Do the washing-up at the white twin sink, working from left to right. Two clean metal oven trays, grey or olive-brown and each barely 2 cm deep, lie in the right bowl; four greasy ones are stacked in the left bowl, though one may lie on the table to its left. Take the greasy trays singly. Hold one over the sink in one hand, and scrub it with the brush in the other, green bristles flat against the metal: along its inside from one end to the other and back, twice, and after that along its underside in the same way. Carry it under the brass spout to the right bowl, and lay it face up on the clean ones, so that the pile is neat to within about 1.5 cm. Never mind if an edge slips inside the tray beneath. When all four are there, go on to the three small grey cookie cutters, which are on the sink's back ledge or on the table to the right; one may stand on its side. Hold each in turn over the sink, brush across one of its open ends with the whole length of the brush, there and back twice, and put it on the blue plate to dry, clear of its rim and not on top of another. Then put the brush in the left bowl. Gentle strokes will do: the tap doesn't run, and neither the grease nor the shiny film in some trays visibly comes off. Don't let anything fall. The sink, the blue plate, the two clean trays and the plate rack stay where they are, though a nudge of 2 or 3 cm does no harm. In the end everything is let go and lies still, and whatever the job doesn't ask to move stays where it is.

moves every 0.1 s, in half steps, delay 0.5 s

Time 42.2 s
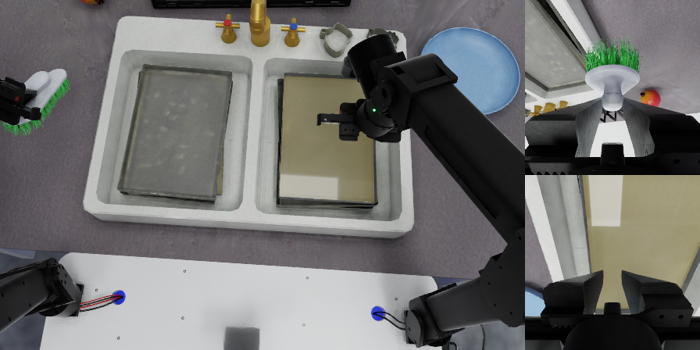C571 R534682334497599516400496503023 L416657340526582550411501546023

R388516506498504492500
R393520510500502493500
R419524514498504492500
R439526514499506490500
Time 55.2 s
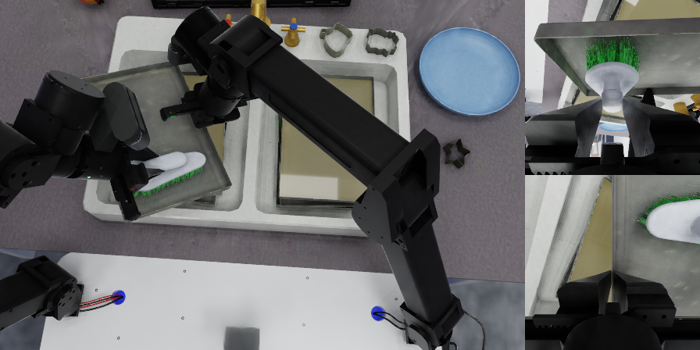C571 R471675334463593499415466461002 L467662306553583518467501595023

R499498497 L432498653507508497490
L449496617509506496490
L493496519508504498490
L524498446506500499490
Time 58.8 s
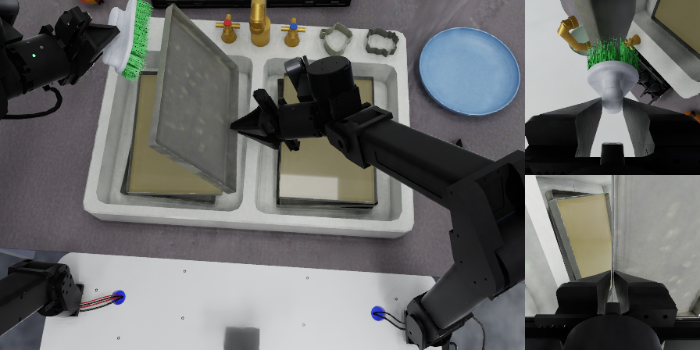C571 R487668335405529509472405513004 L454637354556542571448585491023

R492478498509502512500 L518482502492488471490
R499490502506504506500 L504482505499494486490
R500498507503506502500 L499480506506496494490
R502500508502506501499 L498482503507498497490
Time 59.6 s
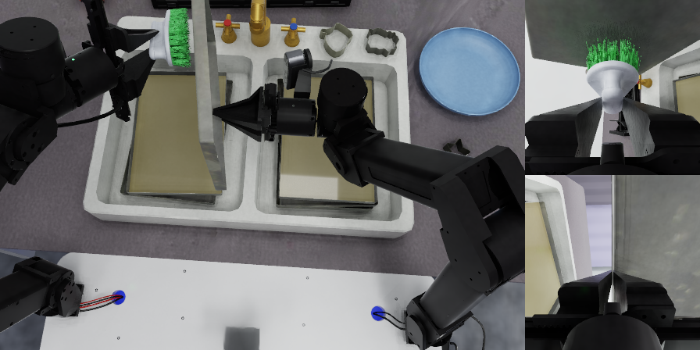C571 R484652332400499505501400501002 L466638354558535573499590457023

R502498508504506500499 L498482503507498497490
R502498508504506500499 L498482503507498497490
R502498508504506500499 L498482503507498500490
R502498508504506500499 L498482503507498500490
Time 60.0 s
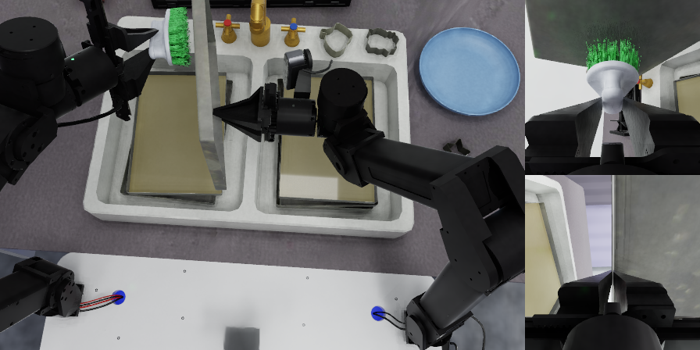C571 R484652332400499505501400502002 L466638354558535573500590457023

R502498508504506500499 L498482503507498500490
R502498508504506500499 L498482503508498498490
R501498506 L498482503508498498490
L500480504508500498490
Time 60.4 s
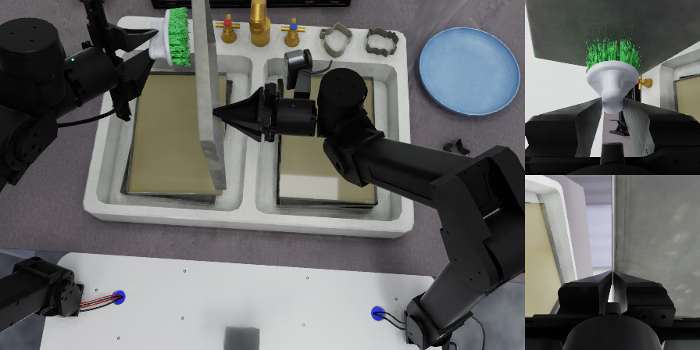C571 R484652332400499505501400502002 L466638354558535573500590457023

L498482503507500500490
L498482503507498500490
L501482503507500500490
L498482503507500500490
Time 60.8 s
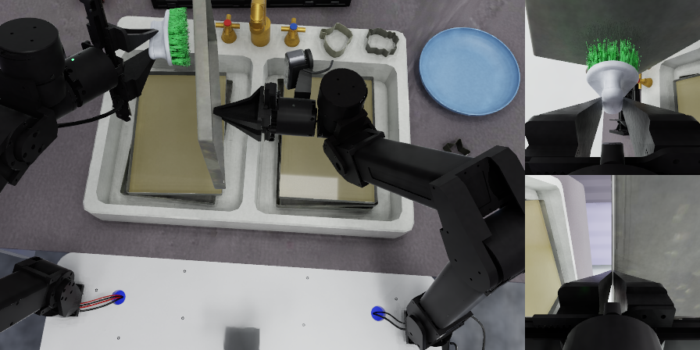C571 R484652333400499507501400501002 L466638354558535574500590457023

L498482503507500500490
L499484502507500500490
L501484503508500498490
L500484504507498497490
L498484503508498498490
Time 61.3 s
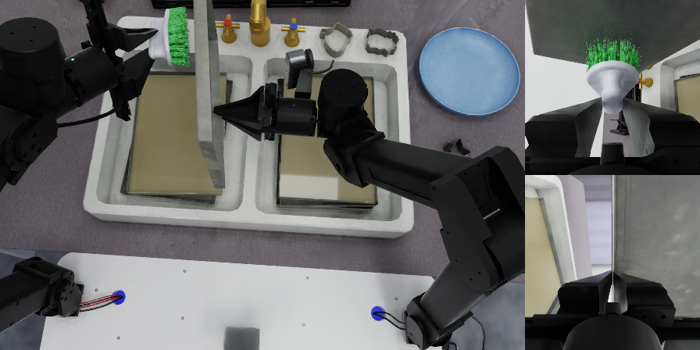C571 R484652333400499508501400500002 L466638354558535574500590457023

L505484503507498500490
L511482505507500500490
L511482505506500499490
L510482506507498497490
L511482505507498497490
L511480505508498498490
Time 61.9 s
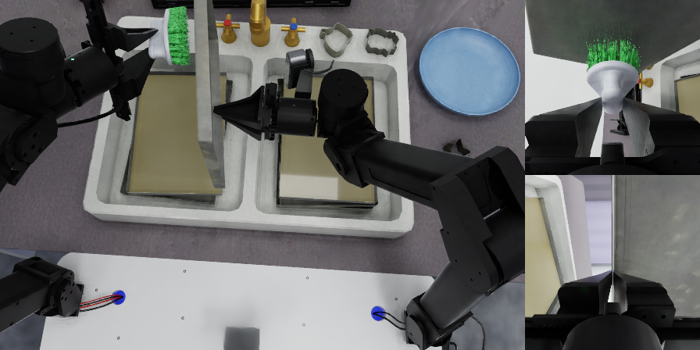C571 R484652333400499508501400500002 L466638354558535574500591458023

L510480506508498498490
L512478507508498498490
L516478505507498497490
R499500494 L520480503507500497490
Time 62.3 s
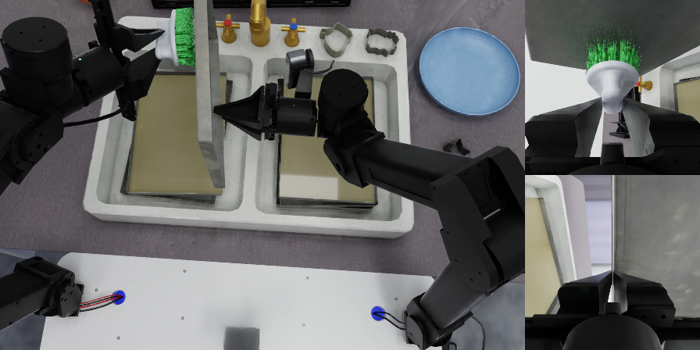C571 R484652333400499508501400500002 L469639354558535573499590457023

R495500492 L500500500500500500490
R495500490 L500500500500500500490
R496500491
R498502496 L504490500
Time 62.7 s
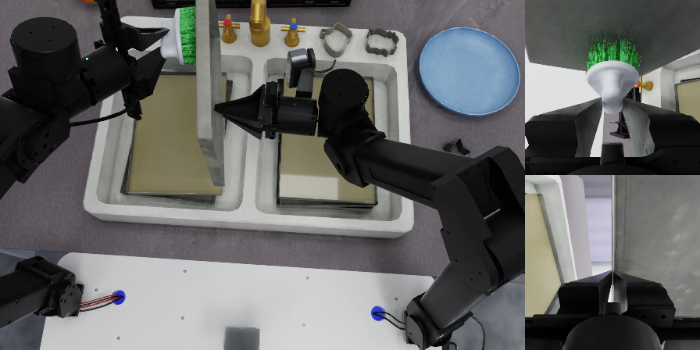C571 R485652334401499510501400500002 L470638355556536575499591457023

L504490500
L506490499
L509478466508504495490
L514466431512508491490
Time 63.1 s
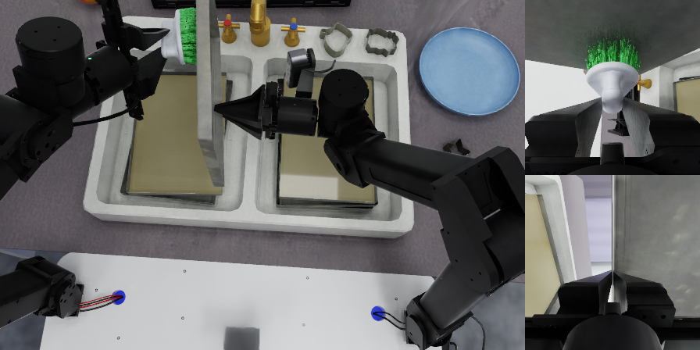C571 R484652334400499509501400500002 L470640355555537575499590456023

L521468367512508491490
R501502506 L521478325509506494490
R502502508 L514488316505502496490
R501502506 L513494330
R500502507 L512492397502504497490
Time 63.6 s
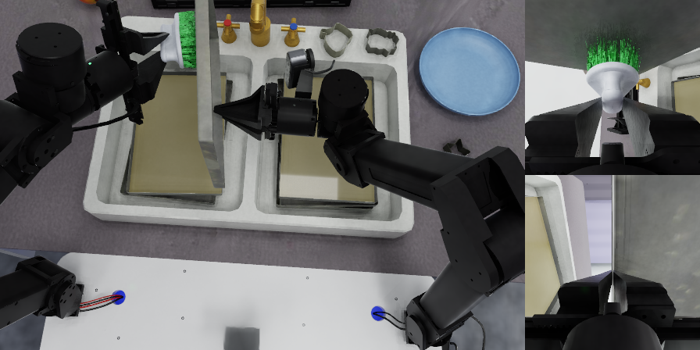C571 R484652332400499507501400500002 L470639350555536575499591458023

R501502510 L509488459503504495490
R503502511 L504484559504504493490
R503502511 L499482628504504493490
R504502509 L499478673506508494490
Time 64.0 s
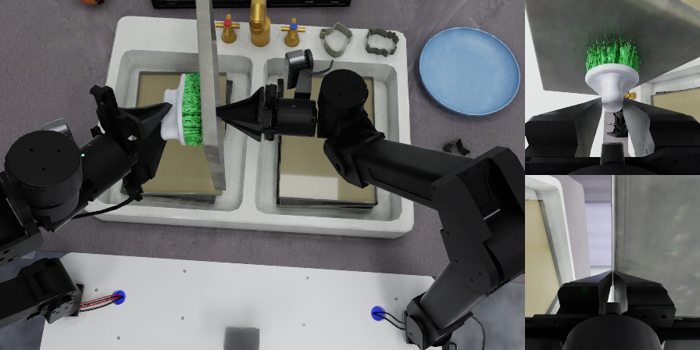C571 R484652332400499506501400499002 L474636313558531575498593463023

R502502508 L501472686509512496490
R501502503 L504470655510512495490
L504472615509510494490
L508476514506506494490
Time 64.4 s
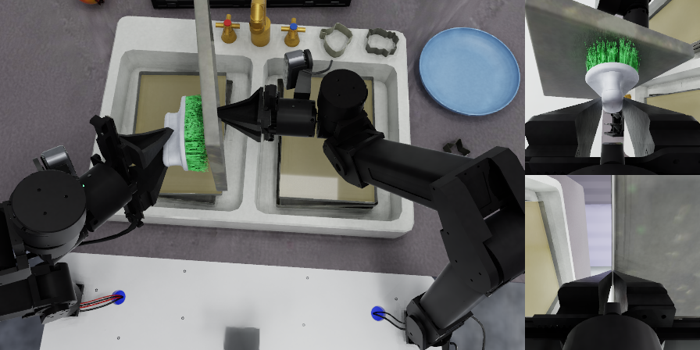C571 R484652332400499506501400500002 L473637324556532577500592461023

L509482435506502494490
L513484356505502496490
L518490318505504496490
L516490313505504496490
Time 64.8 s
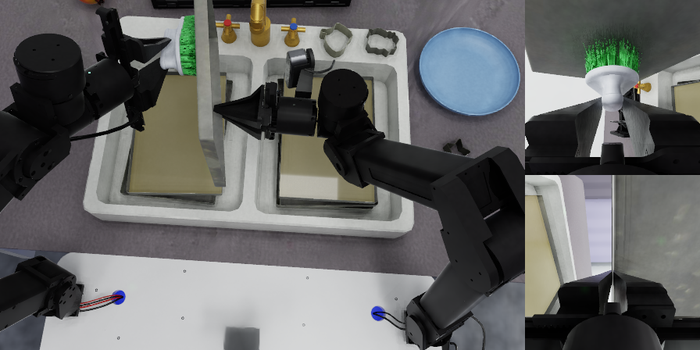C571 R484652334400499509501400500002 L471638355557535575500591458023

R501502506 L513492325503504495490
R500502507 L513490395501506494490
R500502507 L511488460501506494490
R500500507 L504484559503504495490
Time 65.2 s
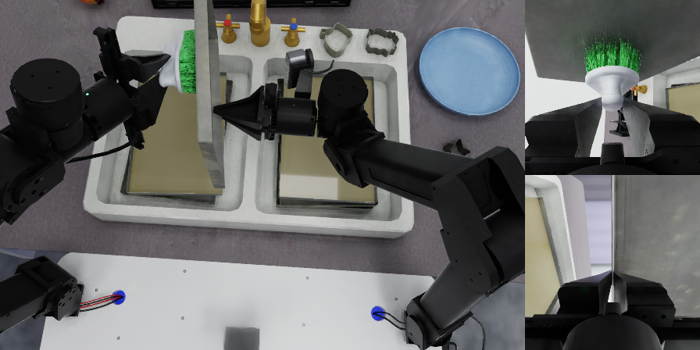C571 R484652333400499507501400500002 L472636333556532576499592461023

R502500508 L498482630503504495490
R501500506 L496476678506508494490
R501500506 L499470692510512495490
L503468648513512494490
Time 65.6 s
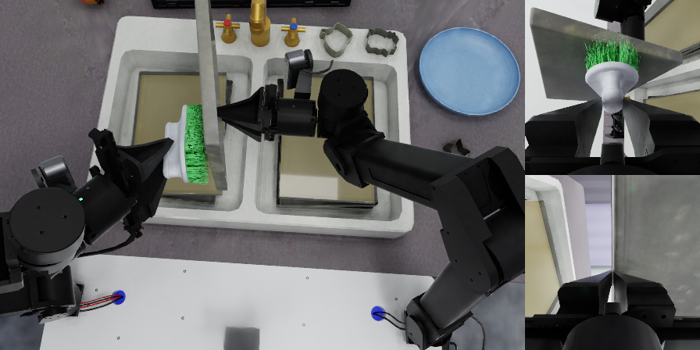C571 R484652332400499506501400500002 L474636313558531576498593463023

L507466600513512494490
L486470538510508495490
R499498494 L461478502508504495490
R501504503499502494499 L458488488511506509490
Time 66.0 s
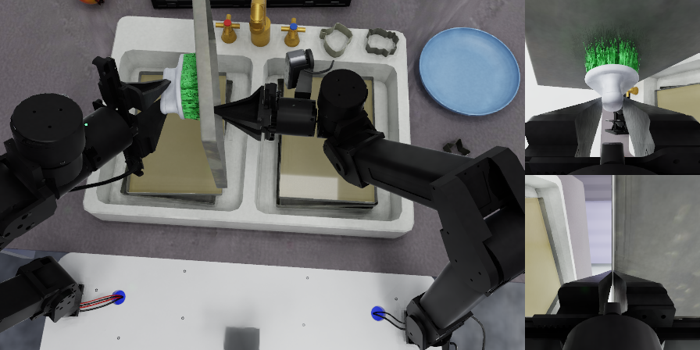C571 R484652333400499509501400500002 L471638344555535576499591459023

R503512514498510487499 L465500495513508524490
R506518520498514480499 L467508496517514537490
R510522522500516474499 L461506495522518544490
R515532518499516464499 L450510490525524555490
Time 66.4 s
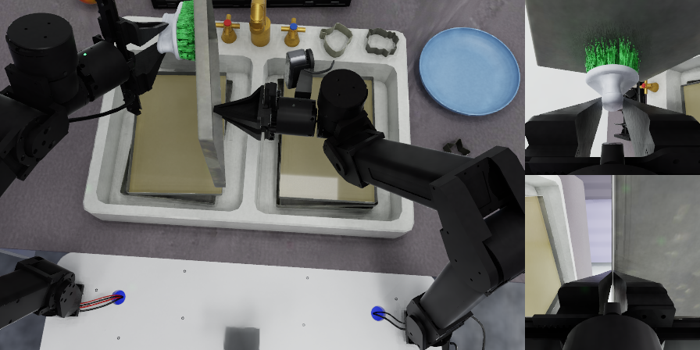C571 R484652333400499507501400500002 L468636355559532574501592460023

R520540513497516456499 L441514485525530562490
R529544506497514444499 L433518480525536567490
R536544503497512437499 L429522478524542568490
R540542499498510431499 L426522478521544569490
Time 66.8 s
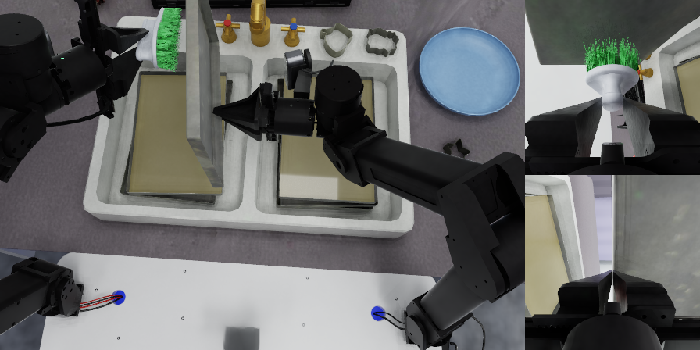C571 R484655335401510512490401502002 L461639354557539572481592466023

R546542498496508427499 L426522478518546570490
R551540496495504424499 L422522478518548570490
R554542496493502423499 L418522480517550572490
R558544489492500425499 L422520482516550569490
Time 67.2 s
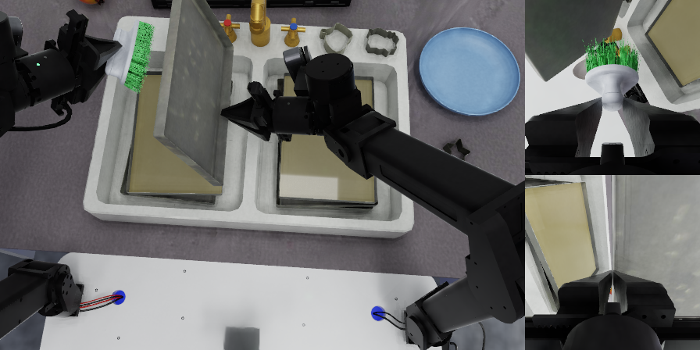C571 R485662336411541520460409507002 L448644350553553566442580483023

R562540487491498427499 L424518482518548567490
R559530487494496438499 L433514483514544558490
R556522490496496446499 L444510484510540548490
R548514490497496456499 L456504487509536539490
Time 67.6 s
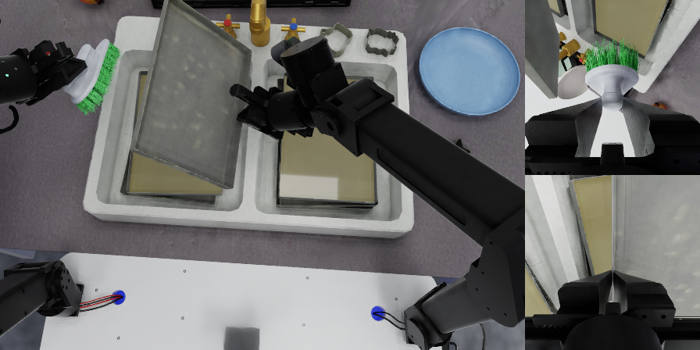C571 R490669337439576521424436509002 L433650346545569557413549508023

R543508491497496463499 L464504490506530532490
R530504493496498476499 L480498495505518519490
R519504495498500487499 L491496499504510509490
R513502498499502494499 L498492503505504503490
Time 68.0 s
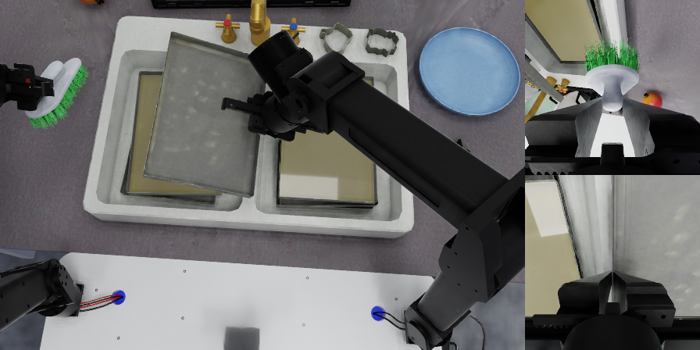C571 R497677335472595516405471508002 L420655342533580551407516534023

R512502500 L500492504
R512500500 L500492504
R512502500 L500492504
R512502500 L500492504
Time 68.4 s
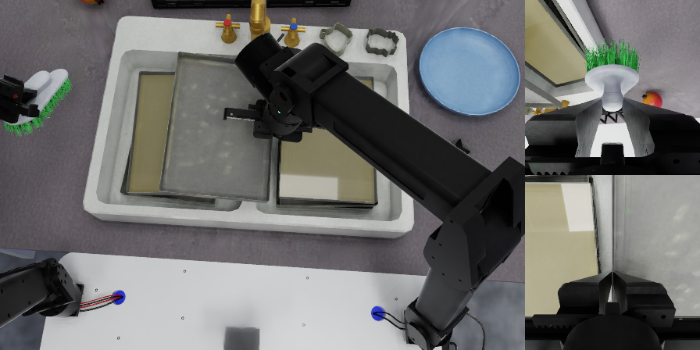C571 R501678333486598515401485504002 L416656340529583548411504546023

R512502500 L501492503
R512502500 L501494503
R512500500 L501496503
R512500500
R512502500498504496499
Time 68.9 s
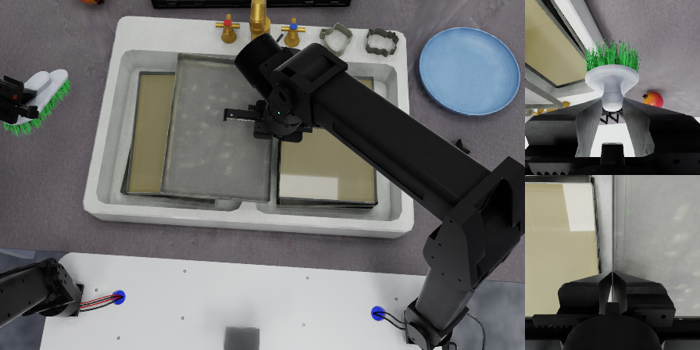C571 R501678333486598515401485504002 L416656340528583548412503546023

R512502500
R512502500
R512500500
R512500500
R507502500
R507502500
R507500500
R507500500
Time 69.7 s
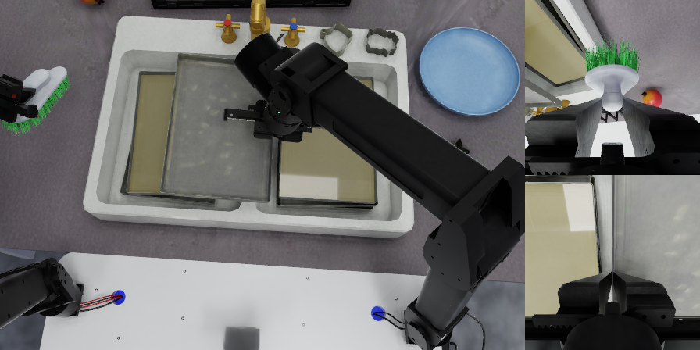C571 R501678333486598514401485504002 L416655340528582549412502547023

R507500500
R507500500
R507500500
R507500500
R506500501
R504500500
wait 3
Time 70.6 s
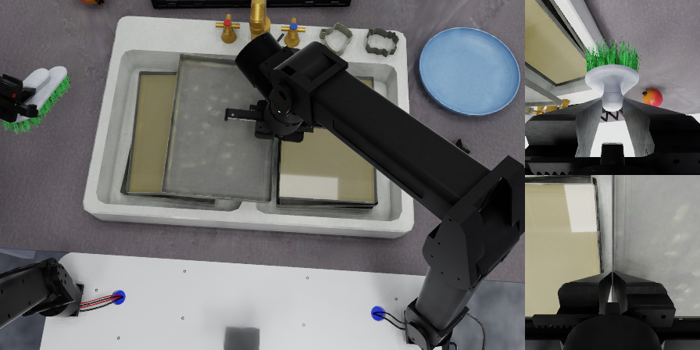C571 R502679333487598514401486505002 L416655341528582549412503547023

R509502508501500498499
R518502513
R539502529503500495499
R555504536502500492499
R579506536502498492499
R594506530501496491499
R606504511500494496499
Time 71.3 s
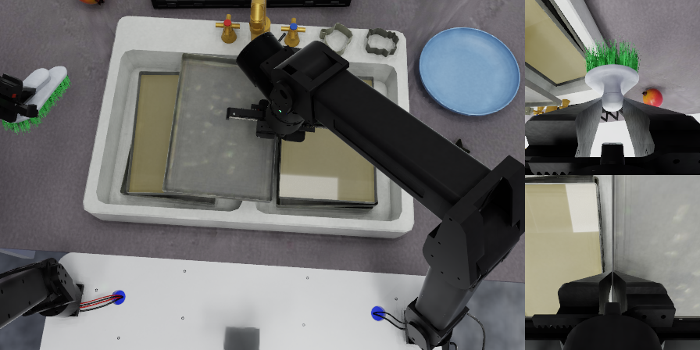C571 R503679334488598514401487506002 L416655341528582549412503547023

R607502498501494498499
R604506484501492498499
R595510479502490501499
R576520479500492500499
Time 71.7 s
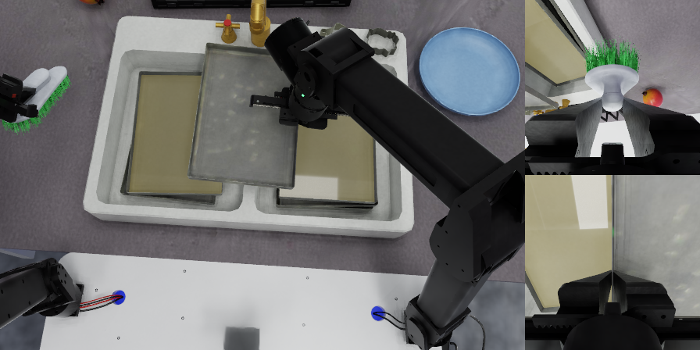C571 R517680341492599515401491507002 L416655341528582549412503547023

R559528484500492500499
R535532493501492498499
R520528498502492497499
R506518506504494498499
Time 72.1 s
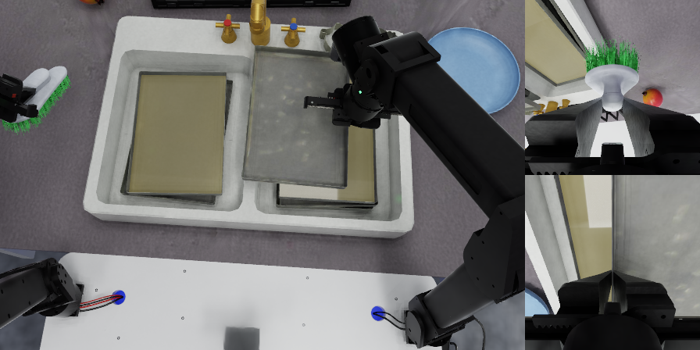C571 R539682339495599515400494506002 L416655341528582549412503547023

R503512507504496498499
R497506501502498501499
R495504492498500503499
R495502492
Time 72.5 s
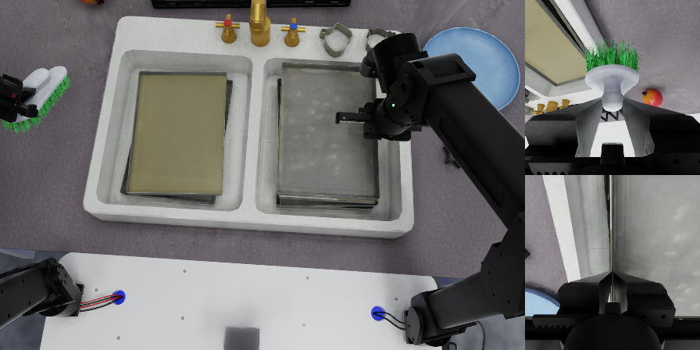C571 R548688336497599514400497503002 L416655341528582549412503547023

R497500493
R496500495
R496500495
R496500495
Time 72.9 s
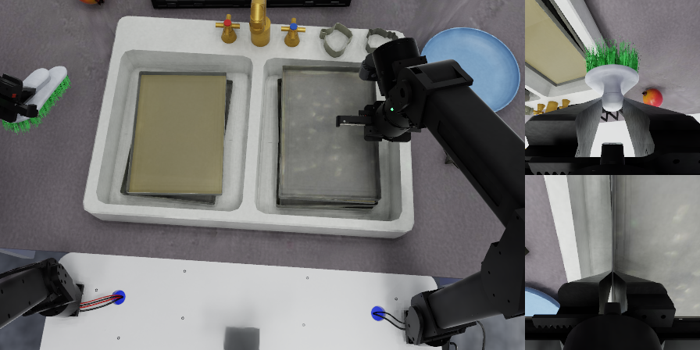C571 R548689337498599516400498502002 L416655341528582549412503547023

R496500495
R494500494
R494500494
R496500495
R496500495
R496500495
R496500495
R496500495
R496500495
R496500495
R498502496
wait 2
R498500499500500500523
R498498499500500500523
R504498500499502497516
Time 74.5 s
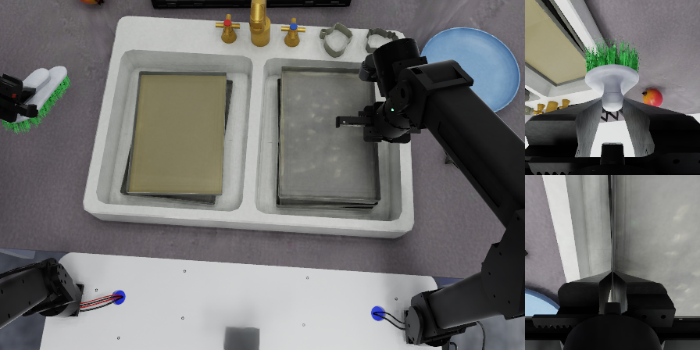C571 R548689336497599515400497502002 L416655341528582549412503547023

R507498500
R508488498
R511480497
R499468497
R487464494
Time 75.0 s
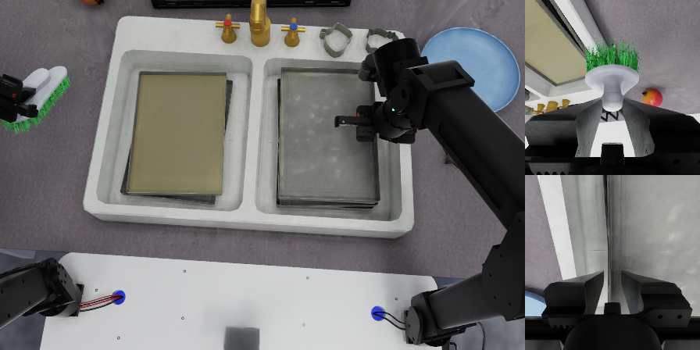C571 R547688336495599516400494502024 L416655341528582549412503547023

R455468489497498493500
R432474484498500492500
R400492483498500492500
R386506484496502491500
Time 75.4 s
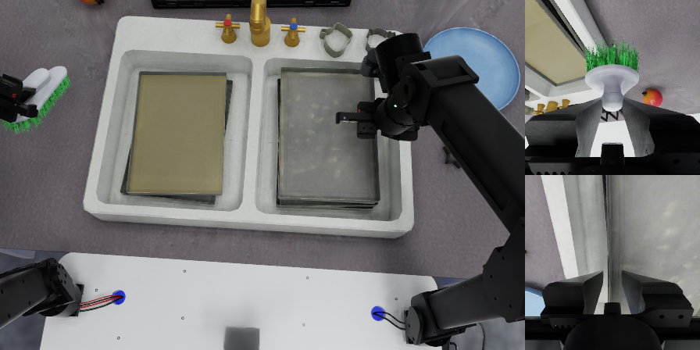C571 R546684336495599516400494503024 L416655341528582549412503547023

R375516489496504491500
R376516496499508490500
R376518506501510491500
R376520511501510491500
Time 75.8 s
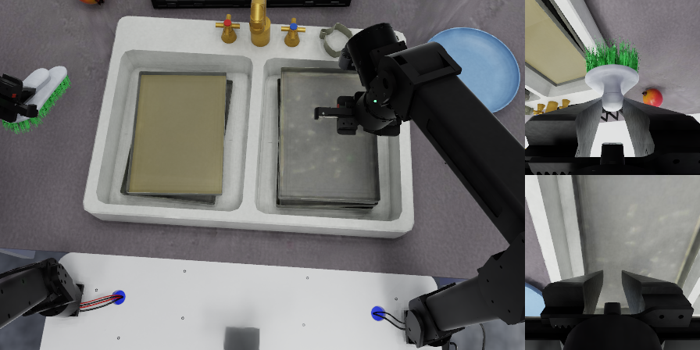C571 R528678334494599515400494500024 L416655341528582549412503547023

R390532519502508489500
R402542526502504489500
R433552536505500489500
R456558541505498489500
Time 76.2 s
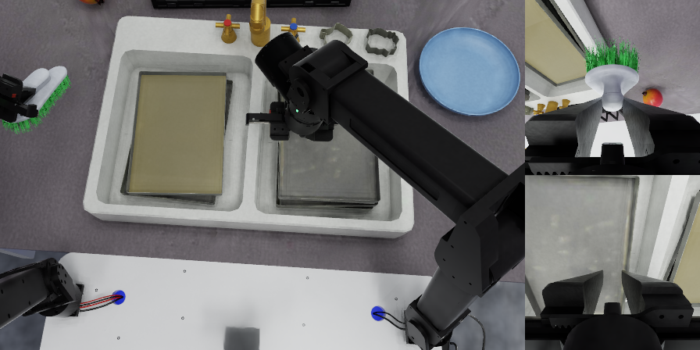C571 R504680333494599513400494501024 L416655341528582549412503547023

R481552538506498490500
R498544534506496490500
R508526517504498490500
R512516503501500491500
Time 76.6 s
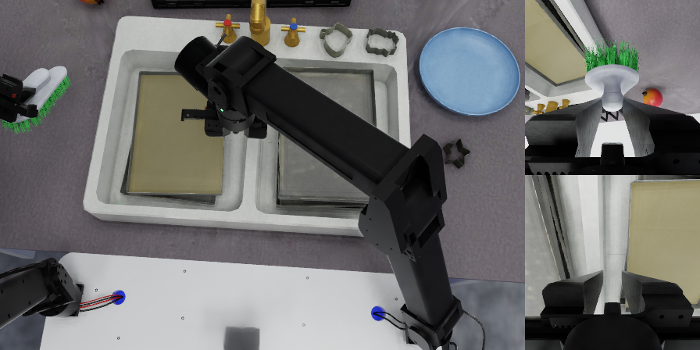C571 R482686337495599513400494502024 L416655341528582549412503547023

R513510498500500493500
R512510500500500493500
R509508501501500494500
R511508502502500492500
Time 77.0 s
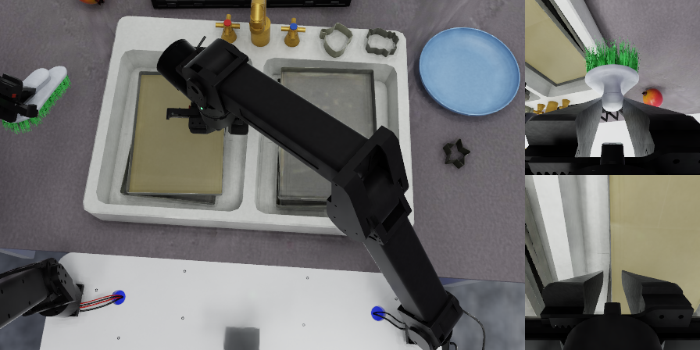C571 R478692342496599514400496501024 L416655341528582549412503547023

R510508504502500492500
R510506504502500492500
R510506504502500492500
R511510502502500492500
